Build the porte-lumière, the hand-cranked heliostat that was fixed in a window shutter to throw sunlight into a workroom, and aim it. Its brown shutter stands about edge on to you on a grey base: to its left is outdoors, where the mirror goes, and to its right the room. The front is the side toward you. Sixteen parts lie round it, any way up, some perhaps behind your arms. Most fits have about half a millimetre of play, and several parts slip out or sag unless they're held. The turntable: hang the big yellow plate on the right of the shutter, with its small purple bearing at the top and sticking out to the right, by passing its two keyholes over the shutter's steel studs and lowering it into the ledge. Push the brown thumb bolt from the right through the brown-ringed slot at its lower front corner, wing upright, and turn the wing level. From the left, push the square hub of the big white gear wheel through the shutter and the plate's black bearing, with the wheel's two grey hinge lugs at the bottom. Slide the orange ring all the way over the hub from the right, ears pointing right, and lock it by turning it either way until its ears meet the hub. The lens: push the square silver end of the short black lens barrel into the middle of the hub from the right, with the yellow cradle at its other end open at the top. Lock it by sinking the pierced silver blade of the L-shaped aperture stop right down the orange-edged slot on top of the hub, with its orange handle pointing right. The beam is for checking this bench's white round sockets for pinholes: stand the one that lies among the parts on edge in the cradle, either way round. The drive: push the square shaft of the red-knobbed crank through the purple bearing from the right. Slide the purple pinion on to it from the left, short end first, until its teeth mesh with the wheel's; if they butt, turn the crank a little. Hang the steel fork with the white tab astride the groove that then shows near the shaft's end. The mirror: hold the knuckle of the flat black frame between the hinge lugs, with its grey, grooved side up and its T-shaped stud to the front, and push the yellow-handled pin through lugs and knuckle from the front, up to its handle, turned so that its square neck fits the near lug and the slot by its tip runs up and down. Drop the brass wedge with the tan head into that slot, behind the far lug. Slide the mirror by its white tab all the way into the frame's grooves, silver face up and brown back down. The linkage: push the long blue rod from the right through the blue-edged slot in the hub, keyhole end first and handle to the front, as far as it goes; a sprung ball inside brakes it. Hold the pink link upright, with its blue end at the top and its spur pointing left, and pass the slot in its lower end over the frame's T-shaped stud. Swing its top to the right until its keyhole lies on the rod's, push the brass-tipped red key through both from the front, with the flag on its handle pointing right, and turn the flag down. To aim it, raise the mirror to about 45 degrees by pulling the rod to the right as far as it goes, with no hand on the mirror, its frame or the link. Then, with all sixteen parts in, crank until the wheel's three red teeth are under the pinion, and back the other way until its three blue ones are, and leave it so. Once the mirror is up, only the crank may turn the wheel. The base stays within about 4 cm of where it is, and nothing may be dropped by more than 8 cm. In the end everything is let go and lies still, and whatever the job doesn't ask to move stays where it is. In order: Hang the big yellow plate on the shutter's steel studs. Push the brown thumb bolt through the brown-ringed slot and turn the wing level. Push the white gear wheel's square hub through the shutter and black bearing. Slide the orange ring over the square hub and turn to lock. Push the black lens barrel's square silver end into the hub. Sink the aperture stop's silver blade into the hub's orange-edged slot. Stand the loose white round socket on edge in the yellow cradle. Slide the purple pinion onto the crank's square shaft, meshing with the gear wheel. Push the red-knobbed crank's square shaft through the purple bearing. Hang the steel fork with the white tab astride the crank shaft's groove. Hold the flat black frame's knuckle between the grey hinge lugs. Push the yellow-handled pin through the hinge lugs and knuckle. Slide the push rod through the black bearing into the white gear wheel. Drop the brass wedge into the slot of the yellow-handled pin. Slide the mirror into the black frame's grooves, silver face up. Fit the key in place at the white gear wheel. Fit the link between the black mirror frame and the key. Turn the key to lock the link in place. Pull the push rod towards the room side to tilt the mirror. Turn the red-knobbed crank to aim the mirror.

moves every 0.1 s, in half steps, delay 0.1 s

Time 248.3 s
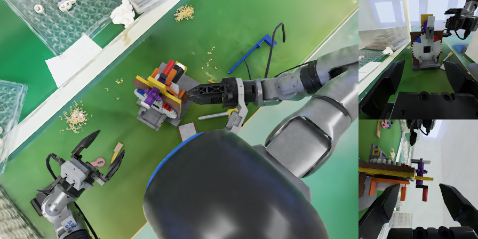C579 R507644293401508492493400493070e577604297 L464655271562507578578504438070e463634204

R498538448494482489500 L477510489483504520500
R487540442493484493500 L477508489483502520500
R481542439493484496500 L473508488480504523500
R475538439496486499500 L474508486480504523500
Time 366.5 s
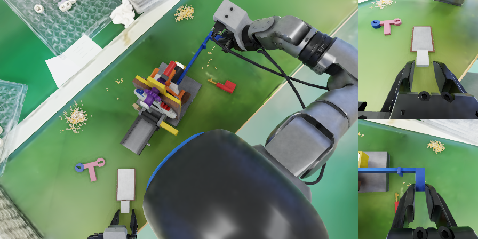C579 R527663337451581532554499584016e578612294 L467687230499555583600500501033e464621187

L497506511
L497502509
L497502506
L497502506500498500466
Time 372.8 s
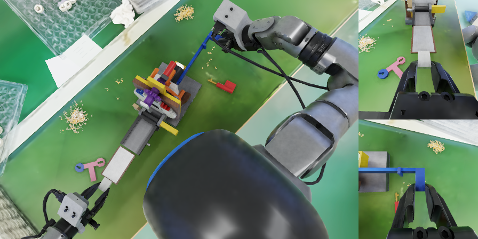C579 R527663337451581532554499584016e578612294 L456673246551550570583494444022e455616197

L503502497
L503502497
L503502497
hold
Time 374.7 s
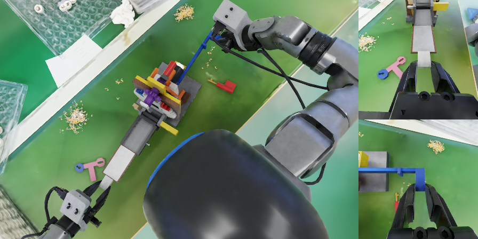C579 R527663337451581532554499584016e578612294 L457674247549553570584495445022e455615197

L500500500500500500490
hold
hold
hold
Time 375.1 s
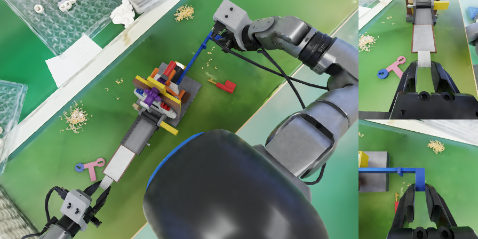C579 R527663337451581532554499584016e578612294 L457674247548553570584495446022e455615197

L501500504
L500500506501502499490
L501498504
L503498503
L504496504
L506494503
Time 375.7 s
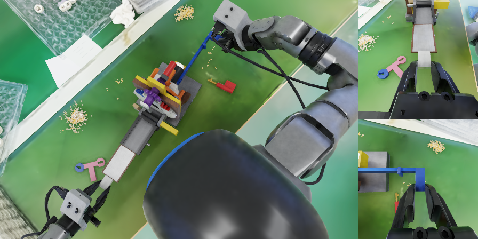C579 R527663337451581532554500584016e578612294 L457674247549553569583495445022e455615197

L506494503
L506494503
L506496503
L507496504
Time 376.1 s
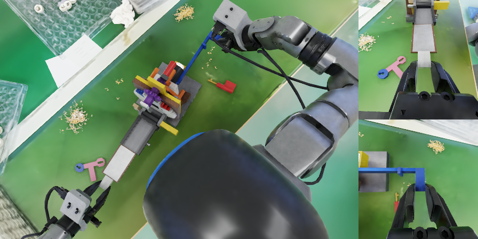C579 R527663337451581532554500584016e578612294 L457674247548553569584495446022e455615197

L506496506
L507496507
L507496510
L509496511
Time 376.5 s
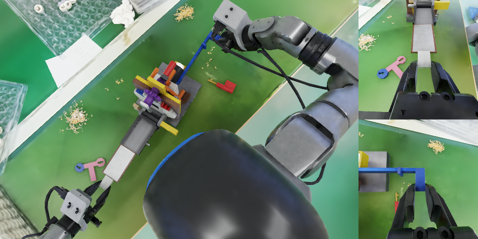C579 R527663337451581532554500584016e578612294 L457674247548554569584494446022e455615197

L510496513
L513496515
L516496521
L500500500500500500490
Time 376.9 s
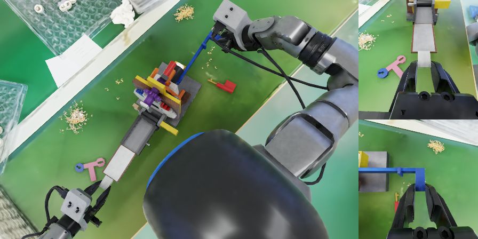C579 R527663337451581532554499584016e578612294 L457674247547555569584494447022e455614197

L500500500500500500490
hold
hold
hold
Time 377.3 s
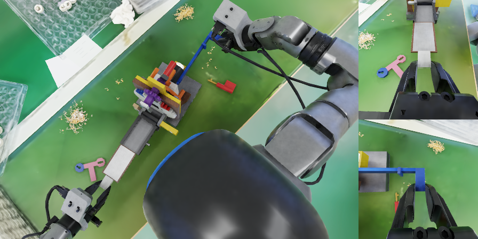C579 R527663337451581532554500584016e578612294 L457675247547555569584494447022e454614197

L503498500
L501496499500500500490
L501496496497502500490
L501496493
L500496492
L500496489497500500490
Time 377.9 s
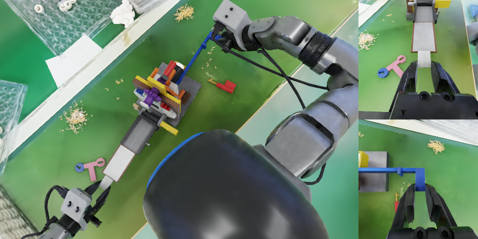C579 R527663337451581532554499584016e578612294 L457674247547556568584494446022e454613197

L500496489496500501490
L500496489
L498498490494500500490
L499498493
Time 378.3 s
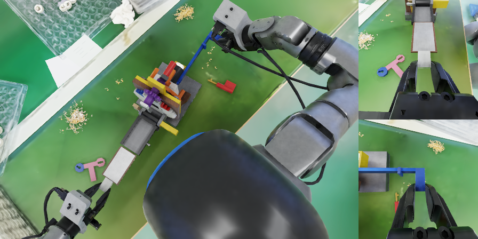C579 R527663337451581532554499584016e578612294 L457673245548556568584494446022e455612196

L499500496497500503490
L500500500
L500502503500500503490
L499502504500500503490
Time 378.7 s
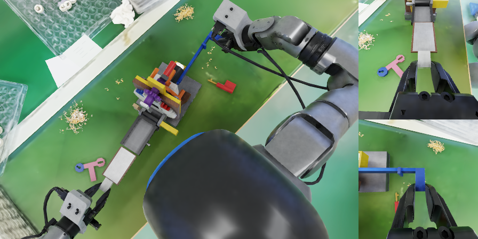C579 R527663337451581532554499584016e578612294 L457672245548557567584494446022e454611196

L500502503
L500500503
hold
hold
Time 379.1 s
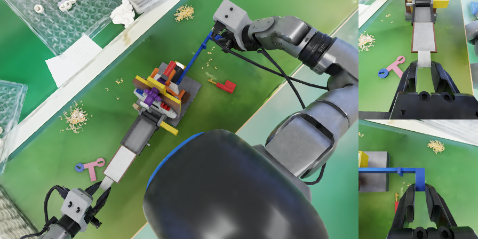C579 R527663337451581532554499584016e578612294 L457673246547557567584495446022e454612196

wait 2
L497502500
hold
L497504500
L497504500
L499504501
hold
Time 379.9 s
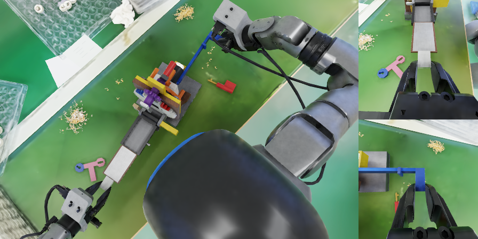C579 R527663337451581532554499584016e578612294 L457673246547558567584495445022e454612196

hold
hold
L499502499
hold
hold
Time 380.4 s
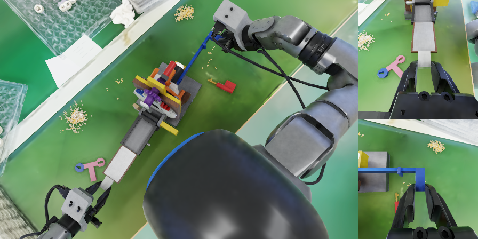C579 R527663337451581532554499584016e578612294 L457673246547558567584495445022e454612196

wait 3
L499500501
L501500504
L503500506
L504500507
L506498508
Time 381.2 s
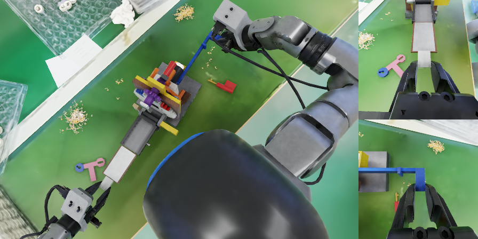C579 R527663337451581532554499584016e578612294 L457674246547558567584495446022e454612196

L506498508
L509498508
L507500510503500500490
L510500513
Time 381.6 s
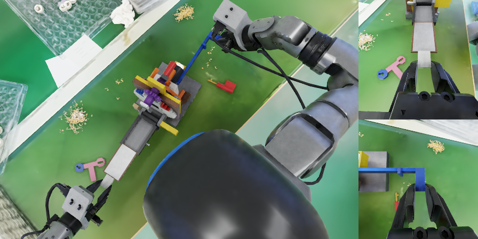C579 R527663337451581532554499584016e578612294 L458673247547557567584494446022e454612196

L510500515
L510500513
L510500515
L510500515
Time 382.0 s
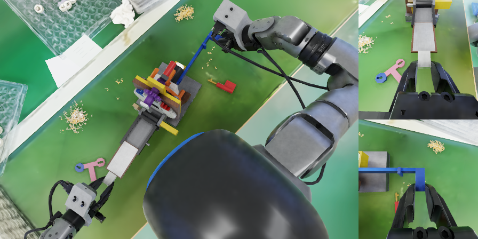C579 R527663337451581532554499584016e578612294 L459674249546557568584495447022e454612197

L510500515
L510500515501500499490
L510500515
L509500514
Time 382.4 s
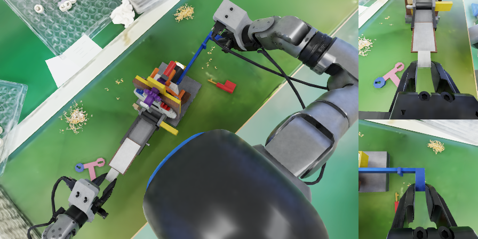C579 R527663337451581532554499584016e578612294 L461674252547556568584495447022e454613197

L509500514
L510498518
L509498517
L510498518
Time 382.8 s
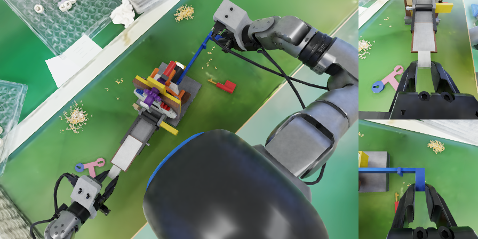C579 R527663337451581532554499584016e578612294 L462674253547556568584494447022e454613198

L511500520
L511500520
L510498518
L510498518
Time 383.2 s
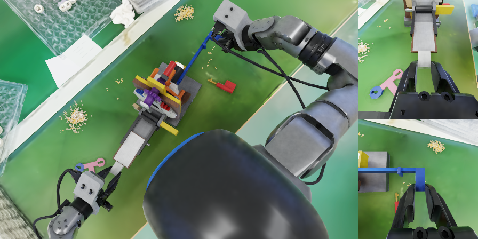C579 R527663337451581532554499584016e578612294 L463674255547556568584494447022e453613199

L510498518
L510498518
L511498520
L510498518
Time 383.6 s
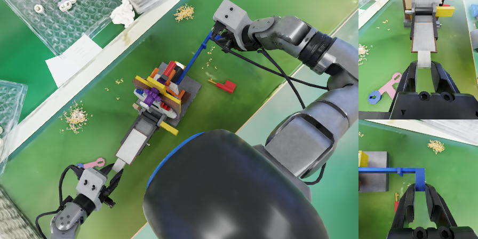C579 R527663337451581532554499584016e578612294 L464674257547556568584494447022e453613199

L510498518
L511498520
L511498520
L510498518
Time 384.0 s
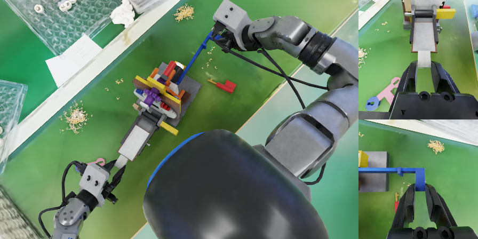C579 R527663337451581532554499584016e578612294 L466674260547556568584494447022e453614200

L509498520
L510498518
L510498518
L510498518
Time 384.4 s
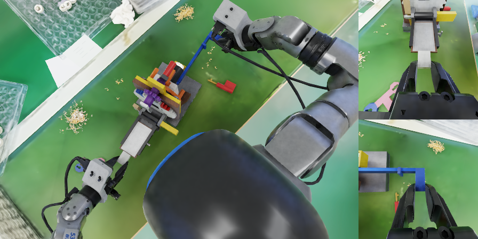C579 R527663337451581532554499584016e578612294 L467674262547556568584494447022e453614201

L509498520
L506498514
L503498508
L501498507
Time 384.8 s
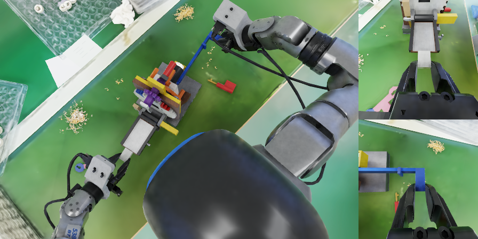C579 R527663337451581532554499584016e578612294 L468674264547556568584494447022e452615202

L501498507
L501498507
L501498507
L500500500500500500490
hold
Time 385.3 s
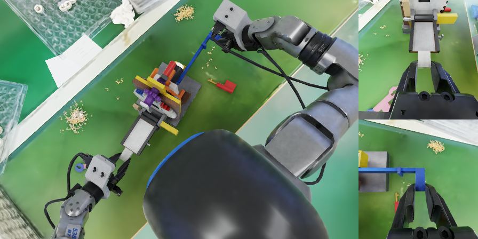C579 R527663337451581532554499584016e578612294 L469674264547556568584494447022e452614202

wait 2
L501500501
L503498503
L503498503
L504498504
L503498506
L504496507
L504496507
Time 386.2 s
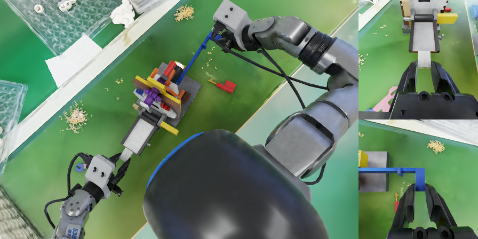C579 R527663337451581532554499584016e578612294 L469674264547557568584494447022e452614202

L504496507
L504496507
L504496507
L504496507
L504496507
L504496507
L504496507
R497498500501496504490 L504496507
R494496500503492508490 L504496507
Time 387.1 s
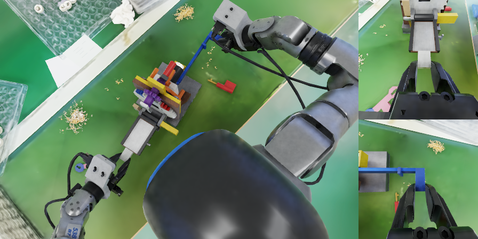C579 R527663337451581532554500584016e578612294 L469674264547557568585494447022e452614202

R496496501503494506490 L504496507
R499496504 L504496507
R500498503 L504496507
L504496507
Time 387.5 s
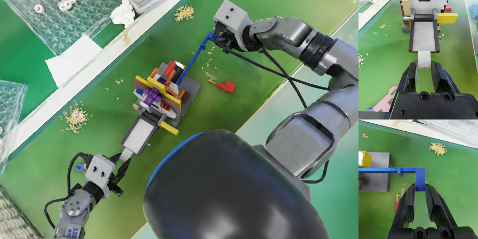C579 R527663337448579531551500586016e579612294 L469674264547557568585494447022e452614202

L504496507
L504496507
L504496507
L504496507
L504496507
R497498497 L504496507
R496498496 L504496507
R493498493 L504496507
R494500489500500503490 L504496507
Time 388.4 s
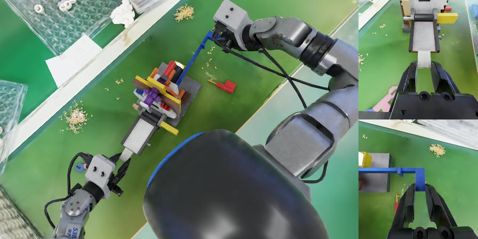C579 R526662337447579532551500586016e579612293 L469674264547557568585494447022e452614202

R493500487 L504496507
R493500487 L504496507
R493500490 L504496507
R494500489 L504496507
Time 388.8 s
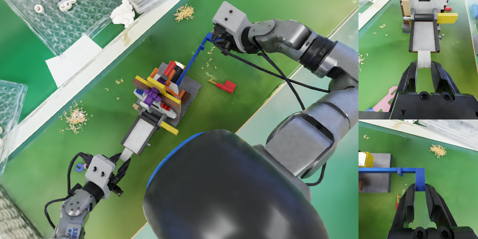C579 R526662336447578533551499586016e579613293 L469674264547557568585494447022e452614202

R494502489 L504496507
R496502487 L504496507
R494504486 L504496507
R494502486 L504496507
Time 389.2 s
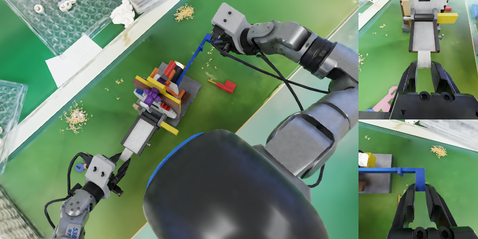C579 R525662335447578533551499586016e579613293 L469674264547557568585494447022e452614202

R491502483 L504496507
R488502477 L504496507
R488502477 L504496507
R486502475494498503490 L504496507
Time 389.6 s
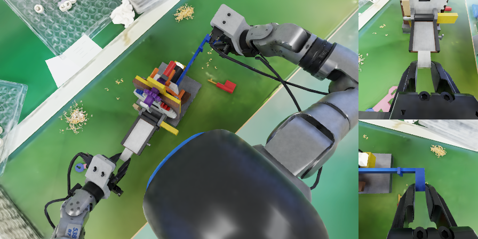C579 R525662335449578535552496585016e579613292 L469674264547557568585494447022e452614202

R483504472494496503490 L504496507
R500500500500500500490 L504496507
R500500500500500500490 L504496507
L504496507
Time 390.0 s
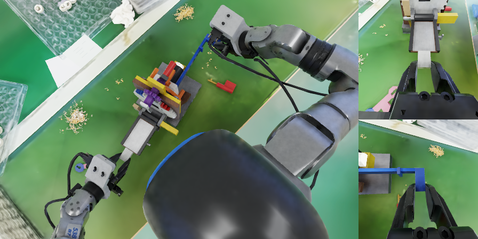C579 R525662335449578536553495585016e580613292 L469674264547557568585494447022e452614202

L504496507
L504496507
R496502493 L504496507
R493502487 L504496507
R490502482497498500490 L504496507
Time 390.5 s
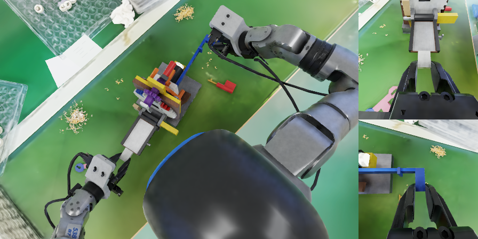C579 R524662334449578537553495585016e580613292 L469674264547557568585494447022e452614202

R488500475492494506490 L504496507
R488500472490494504490 L504496507
R487500473493498504490 L504496507
R487500473 L504496507
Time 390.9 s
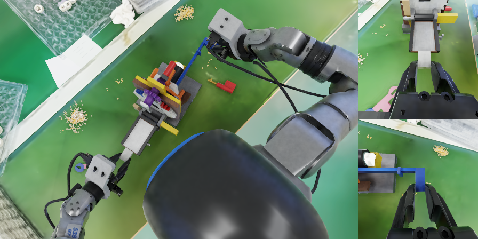C579 R523662332448578535552497585016e580614292 L469674264547557568585494447022e452614202

R486500475497502503490 L504496507
R486500475499502501490 L504496507
R486500475 L504496507
R484498476 L504496507
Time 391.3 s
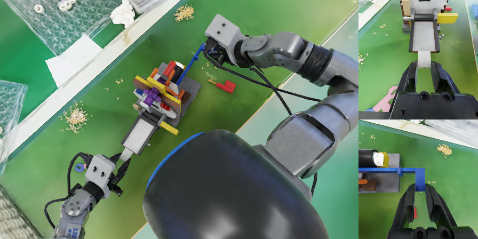C579 R522662329449578535553497584016e580615291 L469674264547557568585494447022e452614202

R484498470493494504490 L504496507
R484496465487488507490 L504496507
R481496459483486509490 L504496507
R476500456483488509490 L504496507
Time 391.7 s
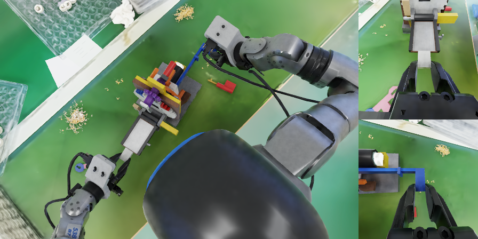C579 R522661328451579537555495584016e580615291 L469674264547557568585494447022e452614202

R467508456486492509490 L504496507
R463514452487492510490 L504496507
R460516447485488513490 L504496507
R477514455486488511490 L504496507
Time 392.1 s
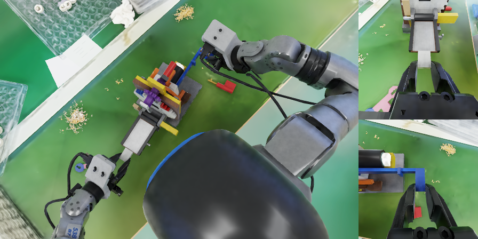C579 R520662325448579533553499585016e579616291 L469674264547557567585494447022e452614202

R484510462492492506490 L504496507
R483510461496494501490 L504496507
R480512455496496499490 L504496507
R483510452493496499490 L504496507
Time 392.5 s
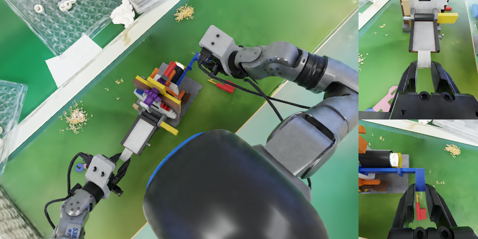C579 R518663323447578534553499585016e580618290 L469674264547557567585494447022e452614202

R488506444486490506490 L504496507
R495498439482484510490 L504496507
R497500438480482509490 L504496507
R487504439482484504490 L506496506
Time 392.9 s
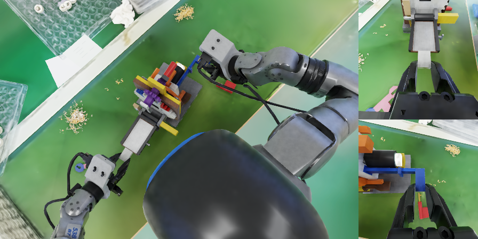C579 R518662320447577536554499584016e580618288 L468674264547557567585494447022e452614202

R500500500500500500490 L504496507
R500500500 L504496507
R499500496 L503496506
R497500494 L503496506
